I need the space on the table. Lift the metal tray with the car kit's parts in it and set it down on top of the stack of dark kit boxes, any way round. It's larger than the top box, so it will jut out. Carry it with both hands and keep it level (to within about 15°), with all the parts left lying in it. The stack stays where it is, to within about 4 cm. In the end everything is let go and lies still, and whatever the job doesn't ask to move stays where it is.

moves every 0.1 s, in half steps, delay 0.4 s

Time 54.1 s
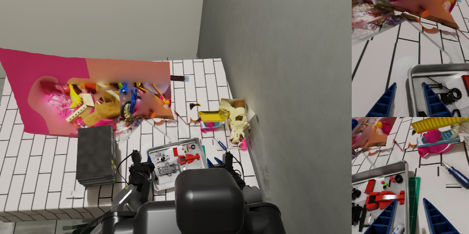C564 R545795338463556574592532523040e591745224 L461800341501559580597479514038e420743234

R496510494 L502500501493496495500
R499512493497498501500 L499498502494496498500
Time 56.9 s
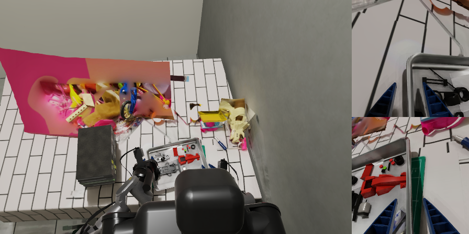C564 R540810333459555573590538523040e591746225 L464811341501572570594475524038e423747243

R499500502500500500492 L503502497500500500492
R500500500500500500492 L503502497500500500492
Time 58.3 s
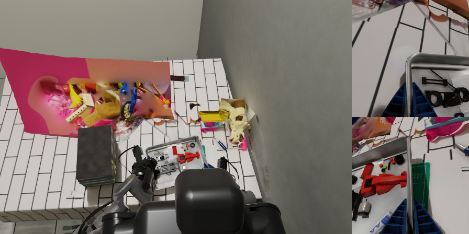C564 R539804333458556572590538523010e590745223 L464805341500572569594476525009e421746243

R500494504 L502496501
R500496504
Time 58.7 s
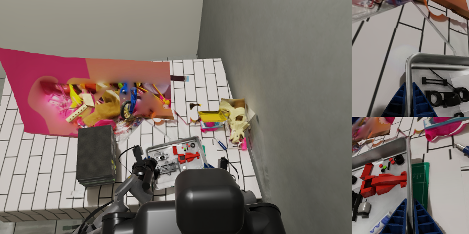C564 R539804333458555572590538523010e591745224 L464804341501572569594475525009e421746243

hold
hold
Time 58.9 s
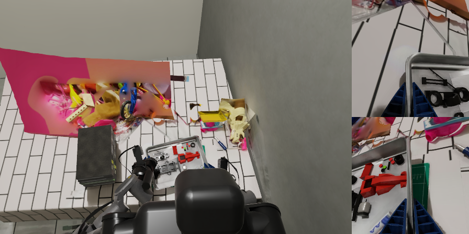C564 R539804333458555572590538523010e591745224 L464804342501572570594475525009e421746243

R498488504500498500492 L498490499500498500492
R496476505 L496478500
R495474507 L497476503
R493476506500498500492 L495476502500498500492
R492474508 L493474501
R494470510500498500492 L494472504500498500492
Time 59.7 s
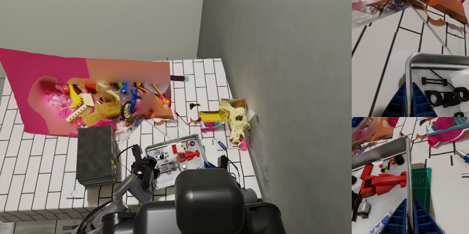C564 R538800334458555572590537524010e591745224 L463800341500572569593475526009e420745244

R492472510 L492472503
R492472510 L491472505500496500492
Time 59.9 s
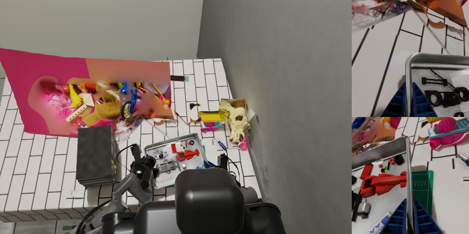C564 R538797335457556571589537525010e591746225 L462797342499572569593475527009e419745244

R492472510 L492472508
R492474510500498500492 L493472506
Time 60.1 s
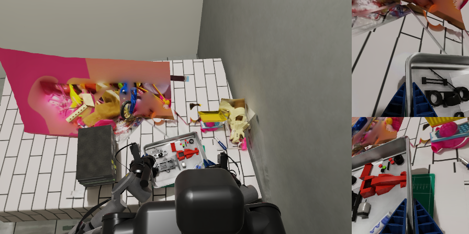C564 R537794336457555571589537526010e591746225 L462795342499572569593475527009e419744245

R490474509 L491472505502498501492
R492474510500496500492 L493472506
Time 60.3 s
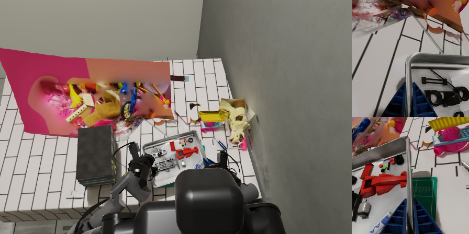C564 R536791337456555571589537527010e591746226 L461792342498572569593475528009e418744246

R492478508e508504518 L493476506501498498492
R492478508 L493476506
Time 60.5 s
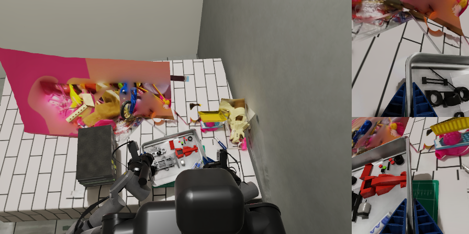C564 R536788338456555571589537527010e591747227 L460789342498572569592475529009e417744247

R490476509 L491474505500496500492
R489474511500496500492 L491472507
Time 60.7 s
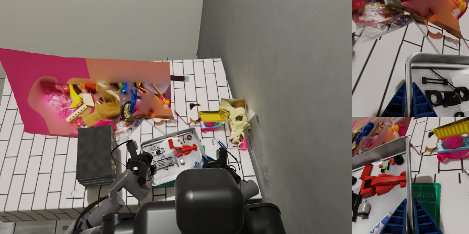C564 R535786339455555570589537528010e591748229 L459787343497572569592476530009e417743247

R491474511 L492470510
R490476509 L492472508
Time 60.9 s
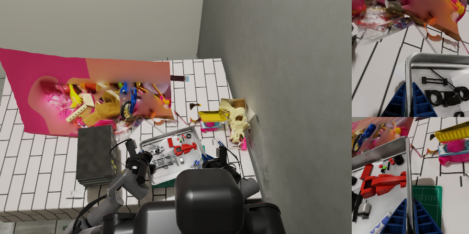C564 R534783340454555570588537528010e591748231 L459784343497572569592475530009e416743248

R490476509500498500492 L491472507502498501492
R492480508 L493476506
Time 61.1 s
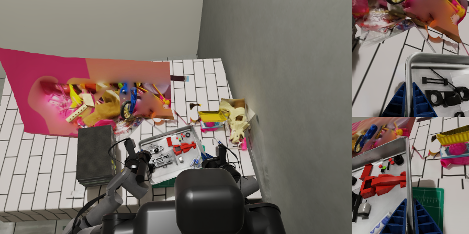C564 R533781341454555570588537529010e591749232 L458782343496572569592476532009e416742249

R492478510500498500492 L492474508503498499492
R489478511 L490474509
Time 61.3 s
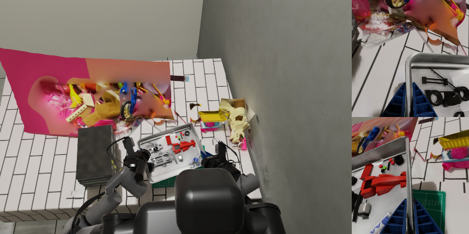C564 R532778342453555569588537530010e591750235 L457779344496573569592475532009e415742251

R489476511500498500492 L490472509500498500492
R489476511e506504533 L490472509500496500492
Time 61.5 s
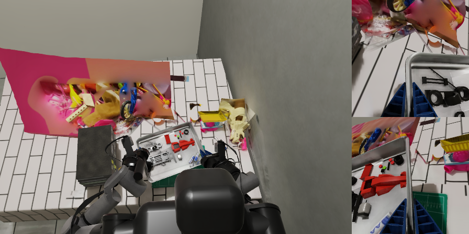C564 R531776343453555569588537530010e591750237 L456777344495572569591476532009e415741252

R489476511500496500492e508504534 L492470510
R487476510 L490472509
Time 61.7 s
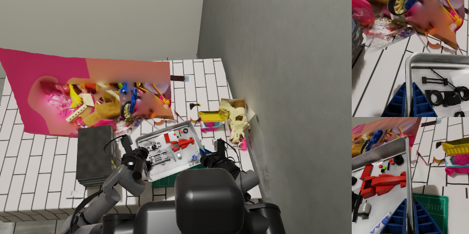C564 R531773344452555569588537531010e591751239 L455775345495572569591475533009e414741253

R490480509 L492474510
R490480509 L490474509503498499492
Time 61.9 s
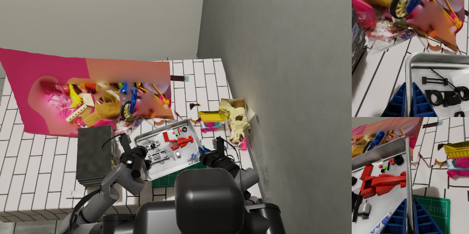C564 R530771345452555568587538531010e590752242 L454772345494572569591476534009e413740254

R488480508 L490474509
R487478510500498500492e506500537 L488472508
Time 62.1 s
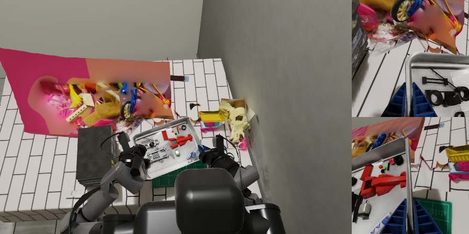C564 R528768346451555568587537532010e591752245 L453770346493573568591476535009e413739256

R487478510e511498541 L487472510502498501492
R487478510501496498491 L488472508
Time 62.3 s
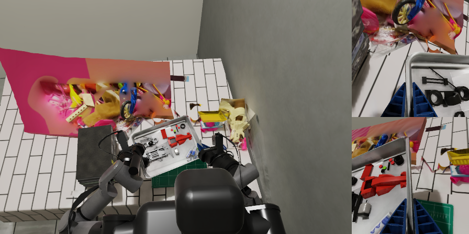C564 R527766347451555568587537533010e590753248 L452767346493573569590475535009e412739257

R487478510 L488472508500498500492
R488482508 L490476509e482476516
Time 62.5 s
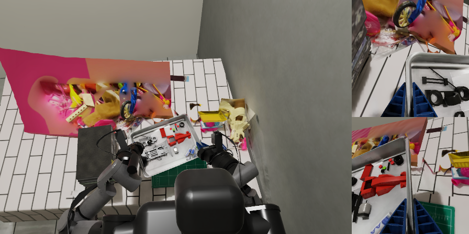C564 R526763348451555568587538533010e590753251 L451765347493572569590475535009e412738258

R485484509498498499492 L488476508503498499492e479472513
R484484508498496499492e508492542 L486476507
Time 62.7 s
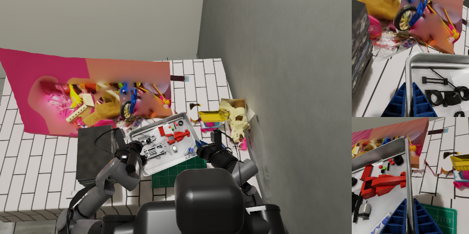C564 R525761349450554567586538533010e591753255 L449762348492572569590475536009e411737260

R481482509e512490544 L484476508502498501492
R484482508 L484476508
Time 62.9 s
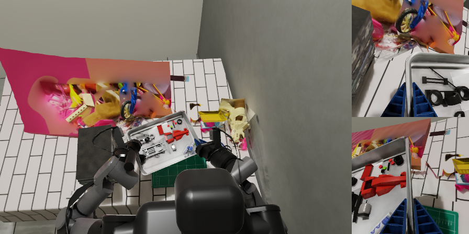C564 R524758350450554567586537534010e590753258 L448760348492573568590476537009e410735261

R482484508499496497492 L484476506500498500492e478470510
R481484509 L482474506e475464509
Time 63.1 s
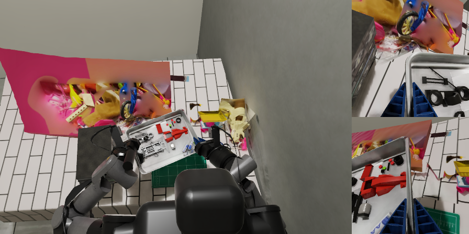C564 R522756351449555567586538535010e590753261 L447758349491572569589475537009e408733262

R484488508e512486538 L485478509502498501492
R482490506500498500492e518484536 L482482506
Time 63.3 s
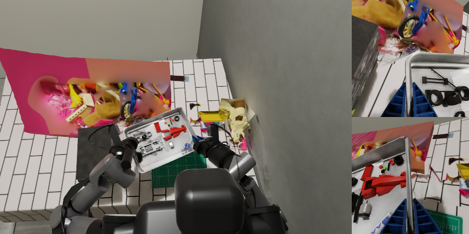C564 R521754353449554566586538535010e591752266 L445756349491572569589475538009e407731263

R479492504501494498491 L480482500501496498492
R474492504 L477482499e478466491
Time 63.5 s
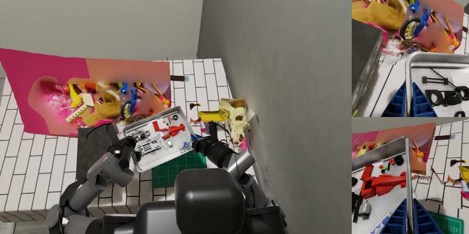C564 R519752353448555566585537537010e590751270 L443754349490573568589476539009e405728264

R476492505499496497492 L476482501501496498492e474460489
R474490504e506480542 L476482501
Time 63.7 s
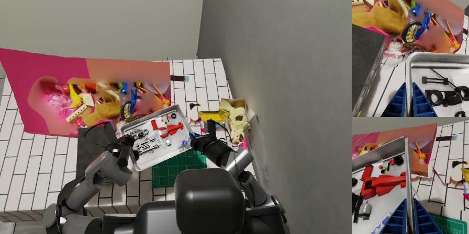C564 R517750354448554566585538536010e591750273 L442752350490572568589476539009e403726264

R474490504498496499492e514476545 L476482501502496501492
R481494505 L482484501
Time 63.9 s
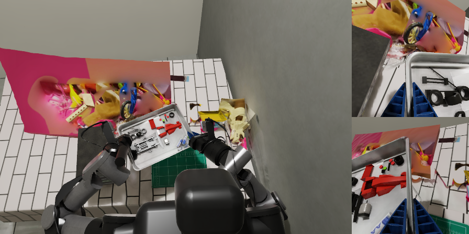C564 R515748355447554565584537538010e591749276 L440750350489572568588476540009e402724263

R478498502499496497492 L479488498503496499492e485474485
R474500500498496499492 L476490494501496498492e483470478
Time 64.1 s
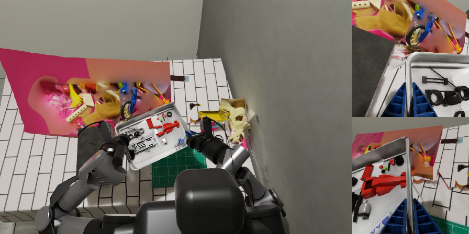C564 R512747356446554565584538539010e590748280 L437749349488572568588476541009e400721262

R470500500498494499492e497486527 L473490493500496500492
R471500501e498482530 L473490493502494501492
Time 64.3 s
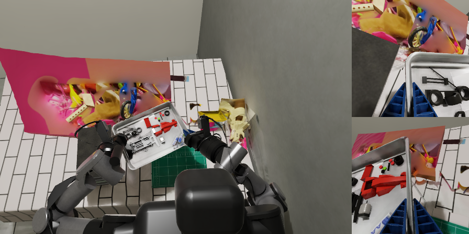C564 R510745356445554564584537540010e591746284 L435747349487572568587476542009e399719261

R471498501499494497492 L474490494
R471498501499494497492 L474488494501496498492
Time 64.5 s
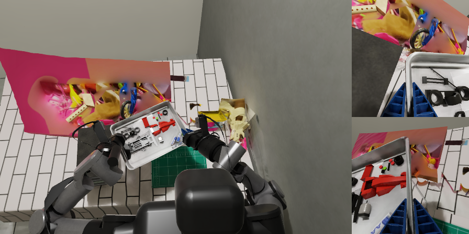C564 R508744357445554563583537541010e590745286 L433746349487572568587475543009e397717259

R476500501 L478488495
R477504499498496499492 L479492493503496499492
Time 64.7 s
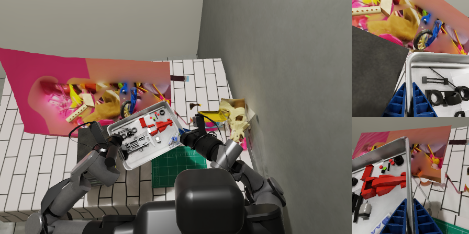C564 R505744357443554562582538542010e589744289 L430746348485572567586476545009e396715257

R475506498498494499492 L478494491503494499492
R473506497 L474494489e495490476
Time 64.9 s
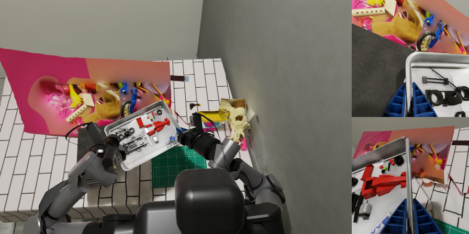C564 R502743357442554561582537544010e588743291 L427745347484572567585476546009e396714255

R470504498498494499492 L474494489502494501492e496490474
R470506498498494499492e490490518 L474494489500494500492
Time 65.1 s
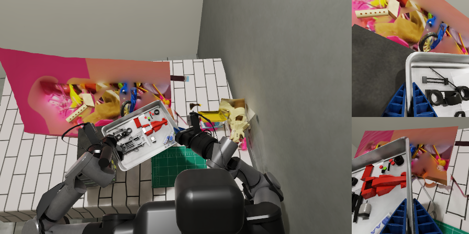C564 R499742357442554561581537545010e586742293 L425744346484572567585476547009e395714253

R470504498499494497492e490488518 L474492489500496500492
R476504496 L478494491503496499492
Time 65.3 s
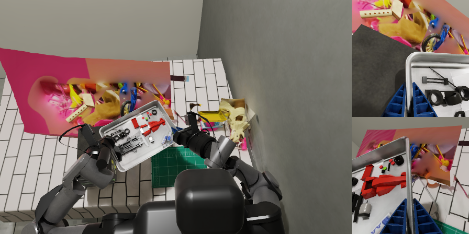C564 R497742357440554560580537546010e585742294 L422744345482572567584475549009e395714251

R477506497498496499492 L478496491503494499492
R473508497498494499492 L477496488503494499492
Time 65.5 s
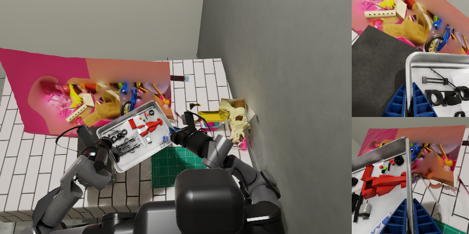C564 R494742357439554558579538548010e583742295 L420744343481572566583476550009e395713248

R471508497498494499492 L475496487502494501492
R471508497499494497492 L475496487500494500492
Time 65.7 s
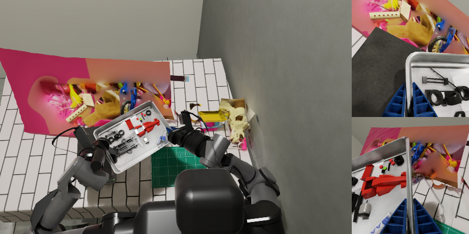C564 R491742357438554557579537549010e582741297 L417744342480572566582476552009e395712246

R471506497499494497492 L475496487501494498492
R471506497 L476498486
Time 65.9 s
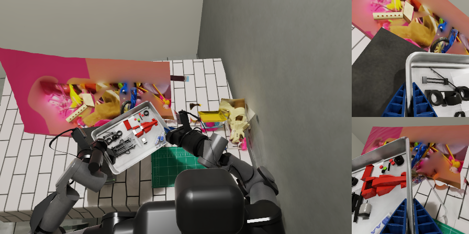C564 R489741357437554556578537551010e581740298 L415744341479572566581475553009e395713244

R476508496498496499492e495488513 L479498489503496499492
R477508499498494499492e498486514 L480498490502494501492
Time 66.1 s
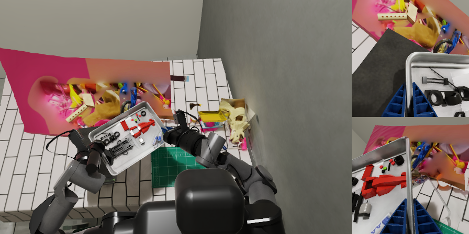C564 R486742357436554555577537552010e579740299 L412744339477572565580476555009e395713241

R475508498499494497492 L479498487502494501492
R471508497499494497492 L476498486500494500492
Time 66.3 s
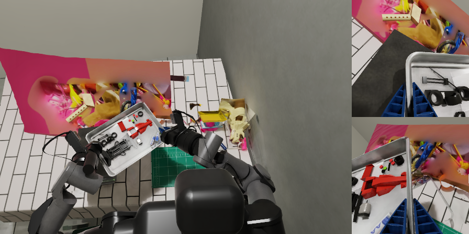C564 R483741357435554554576537554010e577739300 L410744337476572565579476556009e396714239

R471510497499494497492 L476498486501494498492
R471510497498494499492 L476498486503494499492
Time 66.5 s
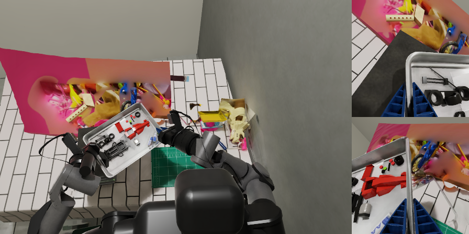C564 R480742357434554553575538555010e576738301 L407744336475572565578475558009e397715237

R472510495498494499492 L476498486503494499492
R476508496e495486513 L479498487
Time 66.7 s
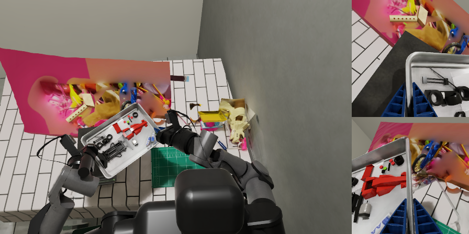C564 R477742357433554551574537556010e575737302 L405744334473572564577476559009e397715235

R476508496499494497492e496484516 L479498487500494500492
R475510498501492498492 L479500487501494498492
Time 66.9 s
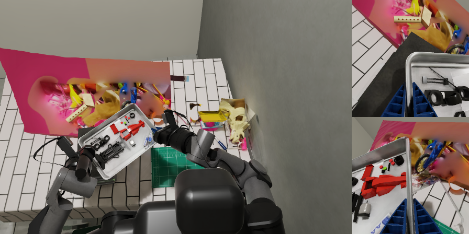C564 R474742356432554550573537558010e573737303 L403744333472572563576476561009e398716233

R471510497501494498492 L478500486503494499492
R470510494499494497492 L476500484503492499492
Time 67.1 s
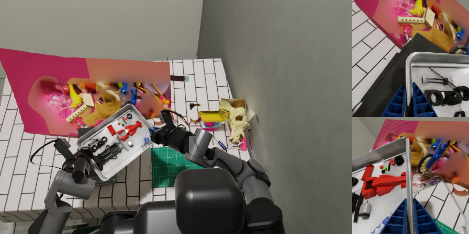C564 R472742356431554548571538559010e572736304 L400744331471572563575476562009e399716230

R470508494498494499492 L476498484500492500492
R472510495498494499492 L476498486500494500492
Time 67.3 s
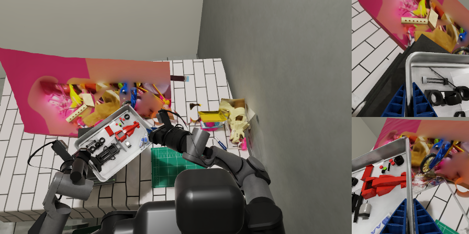C564 R469742356430554547570537561010e571735305 L398744329470572562573476563009e400717229

R476510496499494497492e492484514 L479500487
R474510496499494497492e493482517 L479500487503494499492
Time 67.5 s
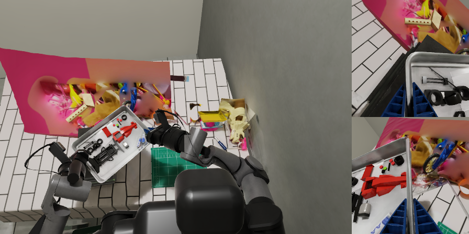C564 R466743356429554546569537562010e570734306 L396745328469572562572475565009e401717227

R474508496501494498492 L479500487503494499492
R472510495499494497492 L478500484502494501492
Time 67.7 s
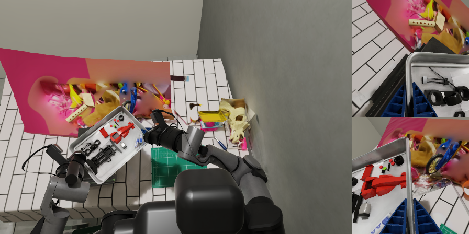C564 R463743355428554544568537564010e568733306 L394745326467572561570476567009e401717225

R472512495498494499492 L476502484500494500492
R472512495498494499492 L478500484500494500492
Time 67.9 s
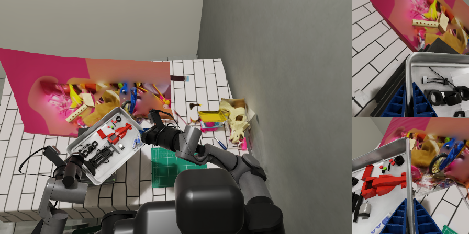C564 R460743355428554543566537565010e567732308 L391745324466572560569476568009e402718223

R472510495499494497492e489480515 L478500484503492499492
R476510496499494497492e493476517 L479500487503494499492
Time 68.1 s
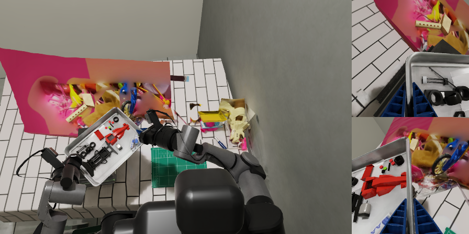C564 R458743355427554541565537566010e566731309 L389745323465572560568475569009e403718222

R479510498 L483502489500496500492
R482510497501496498492 L485502489500496500492
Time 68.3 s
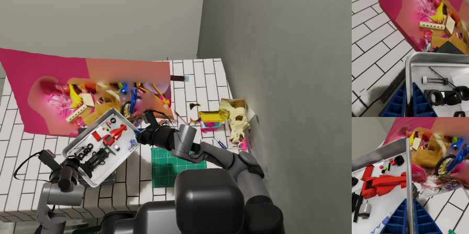C564 R455744355426554539563538568010e564730309 L387746321464572559566476571009e404719220

R480510496 L485502489502496501492
R482510497498496499492e495482511 L486500492502496501492
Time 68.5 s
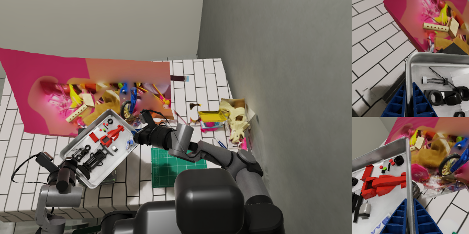C564 R452744354425554538562538569010e562728310 L385746319462572558564475573009e405719219

R484510498e498478514 L488500493500496500492
R487508499501496498492 L490500494
